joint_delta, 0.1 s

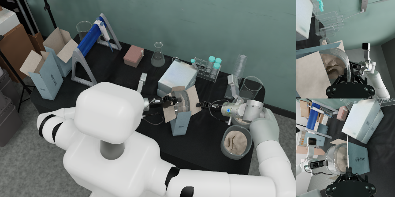R joints 95 71 -109 -95 115 48 25, 430 -170 224, 17 80 -58, 38 -59 -71, 1. L joints -16 35 49 -118 -118 2 11, 404 -81 242, 56 -82 -5, -12 -15 98, 10. Camera -250 -233 1255, 50 23 -83, 42 -91 0

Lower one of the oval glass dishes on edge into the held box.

R500500500500500500500499 L506500507512507502488490
